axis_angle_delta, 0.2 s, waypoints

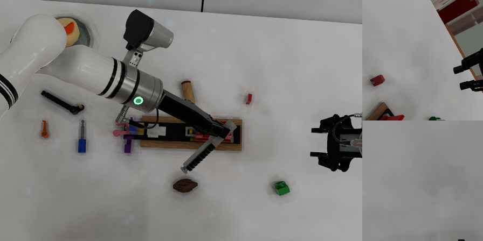R 300 -210 117, 15 30 -94, -99 1 -15, 34. L 311 -38 136, -22 -76 -61, -56 -41 72, 10. Camera 159 19 910, 21 1 -98, 5 -100 0

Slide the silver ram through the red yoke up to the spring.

right position: 0.0 0.1 0.0; rotation: -0.90 -0.02 -0.44 0.1; gripper: 3.3
left position: -0.4 -0.2 0.6; rotation: -0.60 0.79 -0.12 2.1; gripper: 0.0
